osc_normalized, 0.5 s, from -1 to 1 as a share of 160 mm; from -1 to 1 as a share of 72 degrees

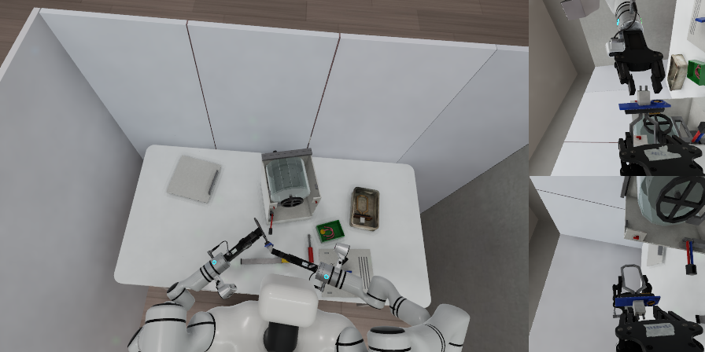R 241 0 216, 30 95 -11, 16 -17 -97, 36. L 300 65 220, 67 -72 21, 16 -14 -98, 48. Camera 34 44 1269, 41 2 -91, 9 -100 2

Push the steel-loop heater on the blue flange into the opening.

[0.012, 0.054, 0.001, -0.002, 0.000, -0.005, 1.00, -0.002, -0.002, -0.001, 0.000, 0.000, 0.000, 0.88]
